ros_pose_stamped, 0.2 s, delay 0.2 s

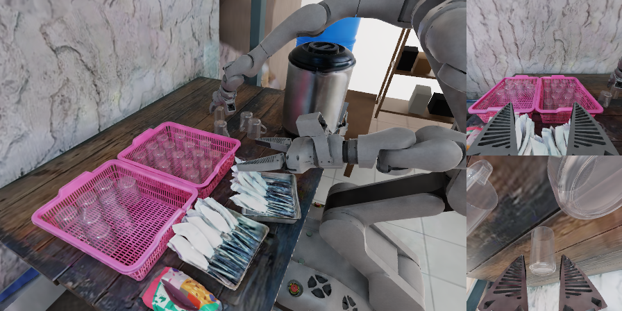R 734 -259 76, 47 -44 -77, 69 73 0, 76. L 348 265 269, 95 1 -32, 1 -100 -1, 119. Camera 150 787 681, 35 -72 -60, -90 -43 0
right_pose: {position: {x: 0.7337, y: -0.2594, z: 0.0756}, orientation: {x: 0.347, y: 0.874, z: -0.127, w: 0.317}}
right_gripper: {position: 0.0758}
left_pose: {position: {x: 0.3484, y: 0.2651, z: 0.2688}, orientation: {x: -0.813, y: 0.001, z: -0.582, w: 0.007}}
left_gripper: {position: 0.1189}

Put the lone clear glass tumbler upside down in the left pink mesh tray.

right_pose: {position: {x: 0.7338, y: -0.2590, z: 0.0738}, orientation: {x: 0.346, y: 0.874, z: -0.127, w: 0.317}}
right_gripper: {position: 0.0518}
